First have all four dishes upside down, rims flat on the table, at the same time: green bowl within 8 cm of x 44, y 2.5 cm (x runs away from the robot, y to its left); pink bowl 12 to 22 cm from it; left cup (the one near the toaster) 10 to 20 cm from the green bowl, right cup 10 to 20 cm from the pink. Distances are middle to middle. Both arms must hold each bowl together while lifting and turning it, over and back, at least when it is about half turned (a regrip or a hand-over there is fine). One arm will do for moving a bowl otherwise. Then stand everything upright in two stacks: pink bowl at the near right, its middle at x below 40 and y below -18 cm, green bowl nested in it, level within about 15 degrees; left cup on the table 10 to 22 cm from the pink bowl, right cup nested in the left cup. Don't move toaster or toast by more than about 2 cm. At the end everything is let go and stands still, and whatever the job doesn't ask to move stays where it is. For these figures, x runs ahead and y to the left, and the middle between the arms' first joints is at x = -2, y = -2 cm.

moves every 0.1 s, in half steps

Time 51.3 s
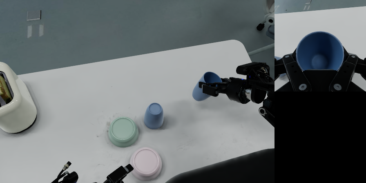C562 R563696360447561559415465460076e626642269 L496711284564550559537413533087e411646217

R441452459481510561490 L495456542514492487500
R435456458481508561490 L492446554519490484500
R425460455484506560490 L491434564521488483500
R422466452482508559490 L490428568522486481500
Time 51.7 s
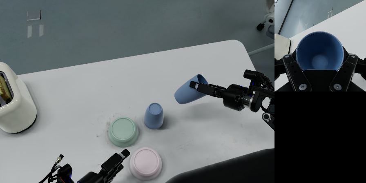C562 R549687352428540556437427472076e626647263 L494699295564534569524406524087e411647217

R413472447480508559490 L493424573525486478500
R409476446480508557490 L494426575527486478500
R404482443480508557490 L499430579527484478500
R402484442481508555490 L505434580527484476500
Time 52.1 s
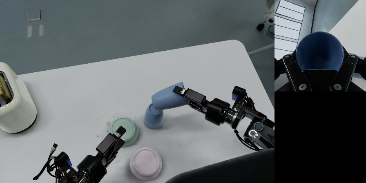C562 R530682341420517558471405487076e619659256 L493684311560510580506400507087e415652220

R409490446481508549490 L526458582519490482500
R417490453482508543490 L542482582509494490500
R441494465485506531490 L542490567503498497500
R459496476490504522490 L533492553
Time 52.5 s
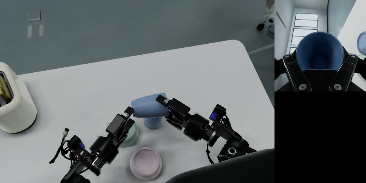C562 R516681333421502561496400498076e610668249 L500681325557501582500400502087e423660229

R480496488497502512490 L523494537
R493500494 L517496527
L508498515
L502498507
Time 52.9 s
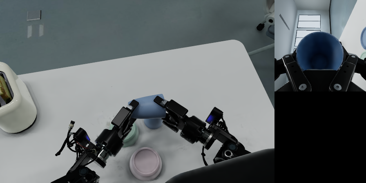C562 R514680332421500561500400499076e608669248 L503680329557501582500400501087e426661233

hold
hold
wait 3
L500500500500500500460
L500500500500500500460
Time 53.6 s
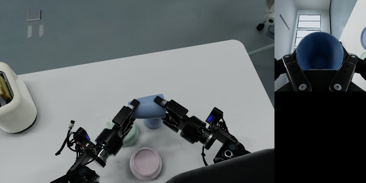C562 R514681332421500561500400499076e608669248 L503680329557501582500400501070e426661233

L500500500500500500460
L500502500500500500460
L500502500500500500460
L500502500500500500460
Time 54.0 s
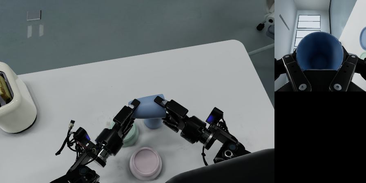C562 R514681332421500561499400499076e608669248 L503680329557501582500400501064e426661233

hold
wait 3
R502498499500500500514
R505498497500500500512
R527498491500500500510 L484500498
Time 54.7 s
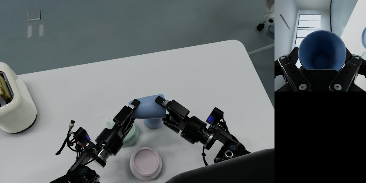C562 R515680331420499561500400499085e610668247 L503680329557501582500400501064e426660233

R554504485 L469500494501500502490
R590506481 L459504485509508519490
R614506477 L459508476515518535490
R615506481 L462510465520526547490
